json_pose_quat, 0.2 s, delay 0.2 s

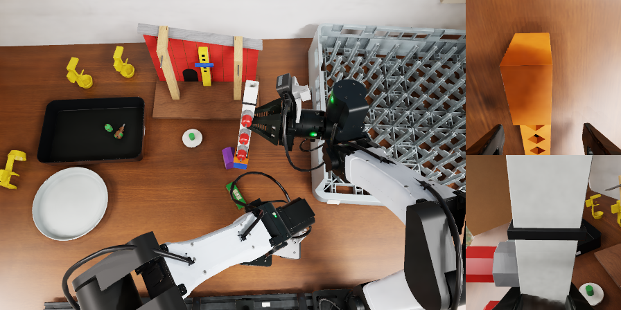R 367 -18 226, 17 98 -7, 92 -18 -34, 24. L 141 -24 26, 0 4 -100, -99 10 0, 54. Camera 70 27 792, 36 -1 -93, -4 -100 0
{"right": {"position": [0.367, -0.018, 0.226], "rotation": [0.523, -0.631, -0.370, -0.437], "gripper": 0.024}, "left": {"position": [0.141, -0.024, 0.026], "rotation": [0.014, -0.669, 0.743, 0.014], "gripper": 0.054}}

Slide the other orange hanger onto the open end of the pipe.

{"right": {"gripper": 0.012}, "left": {"position": [0.146, -0.025, 0.015], "rotation": [0.011, -0.672, 0.740, 0.011], "gripper": 0.055}}
